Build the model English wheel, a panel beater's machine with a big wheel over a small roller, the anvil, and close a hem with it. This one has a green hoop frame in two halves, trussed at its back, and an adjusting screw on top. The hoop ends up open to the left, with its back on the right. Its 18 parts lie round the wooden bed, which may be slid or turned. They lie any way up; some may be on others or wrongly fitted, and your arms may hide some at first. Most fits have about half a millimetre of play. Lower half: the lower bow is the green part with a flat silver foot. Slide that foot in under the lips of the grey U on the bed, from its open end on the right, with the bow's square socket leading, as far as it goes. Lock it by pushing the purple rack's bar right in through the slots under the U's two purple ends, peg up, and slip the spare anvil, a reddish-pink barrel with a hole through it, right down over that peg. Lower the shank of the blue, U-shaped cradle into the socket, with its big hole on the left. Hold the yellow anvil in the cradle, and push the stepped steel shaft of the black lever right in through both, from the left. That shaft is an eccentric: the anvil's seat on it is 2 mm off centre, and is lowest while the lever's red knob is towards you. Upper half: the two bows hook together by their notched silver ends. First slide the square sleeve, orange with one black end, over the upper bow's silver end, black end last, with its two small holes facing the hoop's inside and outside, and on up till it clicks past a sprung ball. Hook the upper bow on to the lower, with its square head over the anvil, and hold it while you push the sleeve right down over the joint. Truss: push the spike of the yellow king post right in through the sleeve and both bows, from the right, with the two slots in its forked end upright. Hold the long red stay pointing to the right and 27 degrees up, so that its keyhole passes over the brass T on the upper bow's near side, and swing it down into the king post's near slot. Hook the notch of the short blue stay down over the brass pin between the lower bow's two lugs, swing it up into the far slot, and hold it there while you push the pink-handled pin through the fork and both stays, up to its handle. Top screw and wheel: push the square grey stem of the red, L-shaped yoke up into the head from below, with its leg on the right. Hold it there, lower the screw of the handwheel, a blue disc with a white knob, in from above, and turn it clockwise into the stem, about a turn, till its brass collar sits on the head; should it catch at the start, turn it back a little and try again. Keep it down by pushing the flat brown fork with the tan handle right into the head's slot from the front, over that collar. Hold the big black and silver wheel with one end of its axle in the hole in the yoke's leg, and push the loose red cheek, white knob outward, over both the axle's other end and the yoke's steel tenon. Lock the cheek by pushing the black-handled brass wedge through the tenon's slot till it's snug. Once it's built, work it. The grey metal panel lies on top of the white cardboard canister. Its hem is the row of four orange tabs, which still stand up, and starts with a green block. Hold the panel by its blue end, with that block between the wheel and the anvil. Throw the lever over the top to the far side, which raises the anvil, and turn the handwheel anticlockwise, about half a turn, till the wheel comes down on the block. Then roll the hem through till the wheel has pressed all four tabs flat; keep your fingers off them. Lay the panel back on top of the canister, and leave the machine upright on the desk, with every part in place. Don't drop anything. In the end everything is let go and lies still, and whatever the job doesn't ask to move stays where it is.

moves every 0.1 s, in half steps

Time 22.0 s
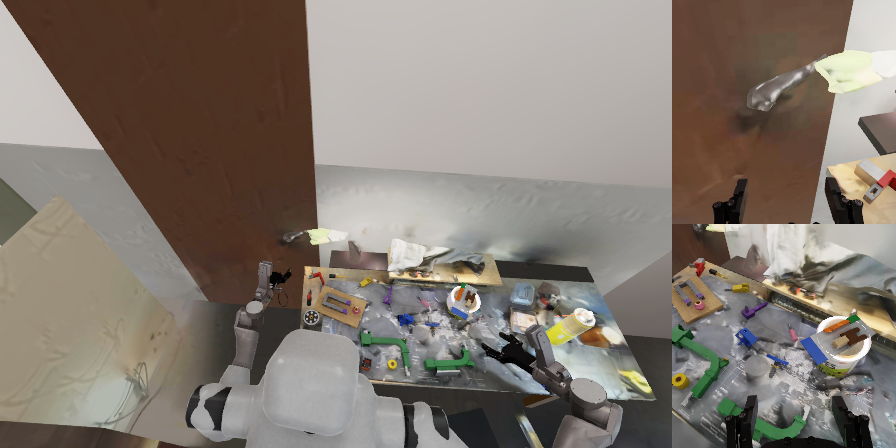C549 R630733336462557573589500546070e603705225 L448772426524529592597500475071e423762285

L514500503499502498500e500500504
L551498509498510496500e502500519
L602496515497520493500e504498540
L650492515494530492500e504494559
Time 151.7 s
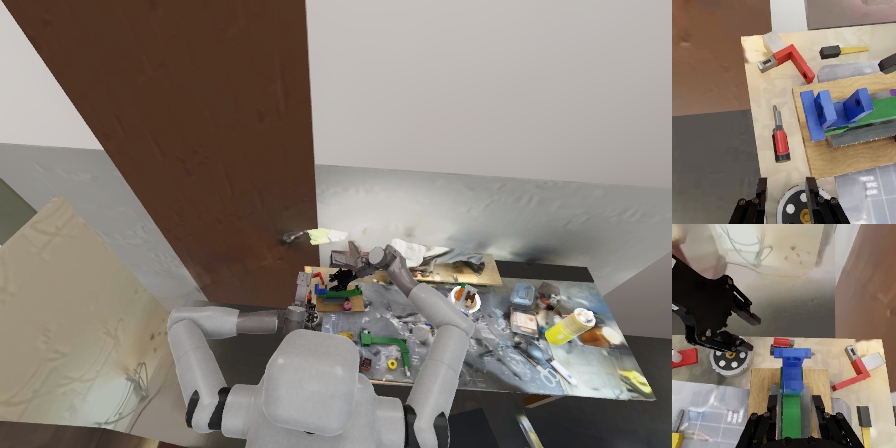C549 R501766401431572498498500600032e588704333 L478779387510579560599499485034e395713338

L503510501501490502500
L500512500499490503500
L499516503498486501500e526486521
L503518503498486501500e533468532
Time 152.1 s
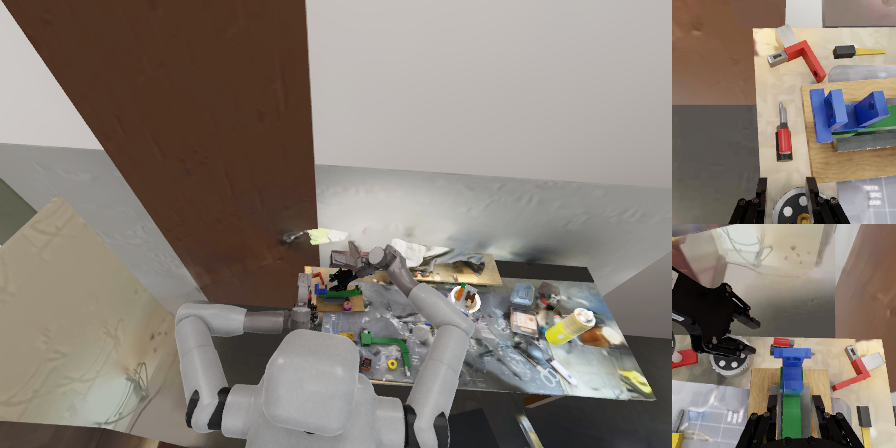C549 R501766401431572498498500600032e588704333 L478782387504580560600499494034e400713341

L501510508502490504500
L501502506
hold
hold
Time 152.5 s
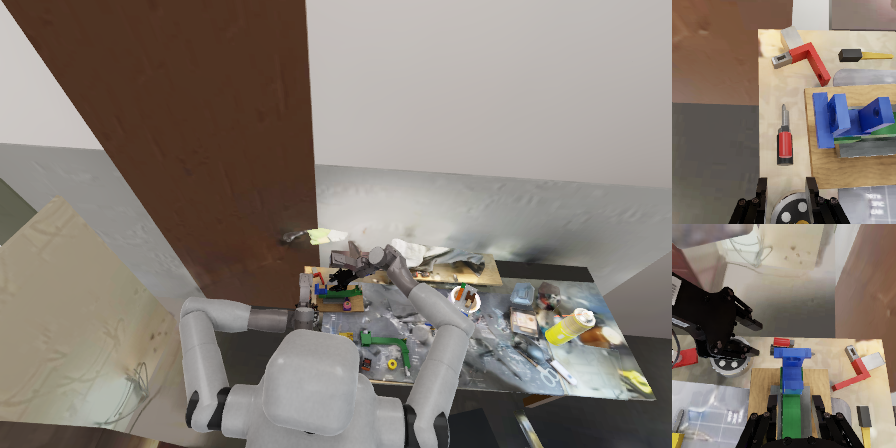C549 R501766401431572498498500600032e588704333 L478783388502579561600500497034e403710344

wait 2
L499512509
L500524515
L499530518
L501532517502500499500e514484512
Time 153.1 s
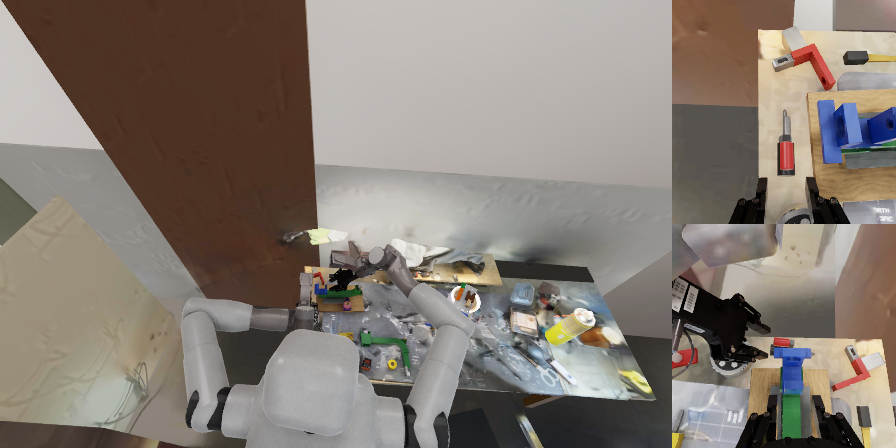C549 R501766401431572498498500600032e588704333 L479787391502579561600500498034e404711344

L500532520e517478514
L497526523
L499526522
L500528522
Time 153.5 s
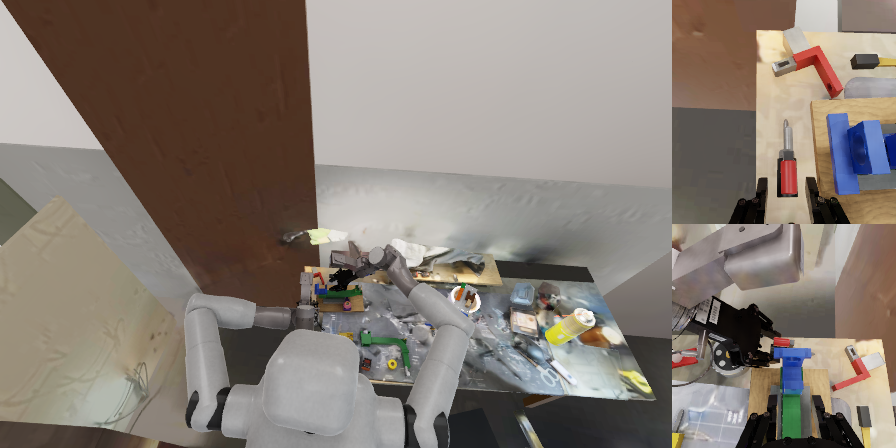C549 R501766401431572498498500600032e588704333 L479792395502578562600500498034e407709346

L500520511498502501492e512488508
L499510503498500501492e511480511
L502498504500500500486
L501500502500502500490
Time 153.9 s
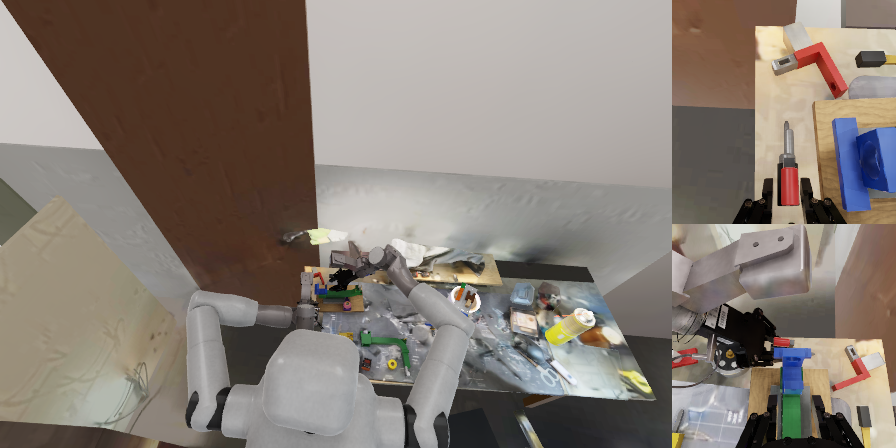C549 R501766401431572498498500600032e588704333 L479794396502579561600500498022e408707348

L501502502500502500483
L501502502500500500488
L500502500500500500489
L500500500500500500489
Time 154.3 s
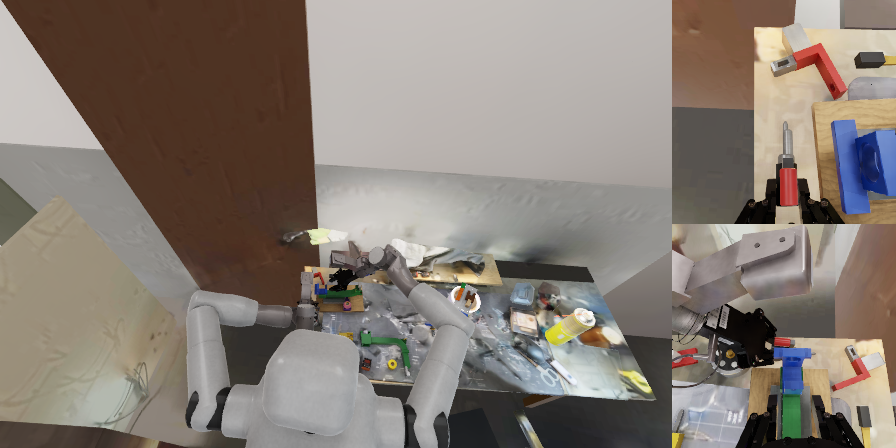C549 R501766401431572498498500600032e588704333 L479794396502579561600500497019e408707348

L499500498500500500489e503492503
L499498498
L502492499
L504480498
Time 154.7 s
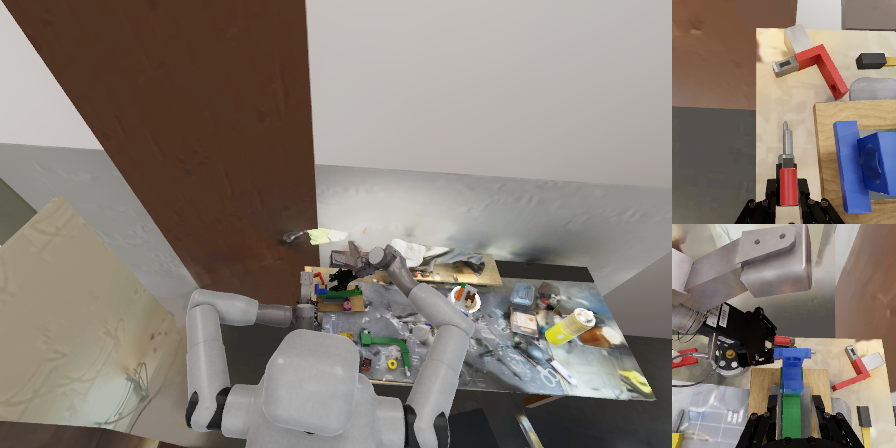C549 R501766401431572498498500600032e588704333 L478793396501579561600500498019e409705348

L502470499
L503464501e501464506
L503464501e503460507
L503476503
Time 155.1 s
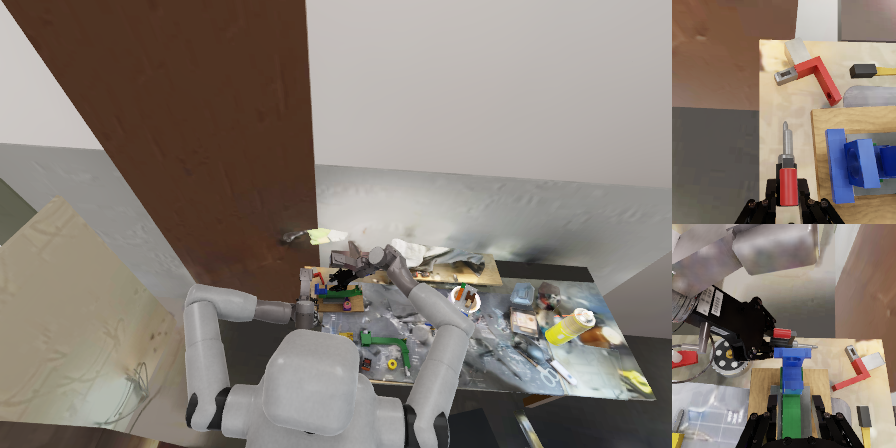C549 R501766401431572498498500600032e589704333 L478787396501579561600500498019e408700349

L504492500
hold
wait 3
R508498492503504503500
R514494483508506503500
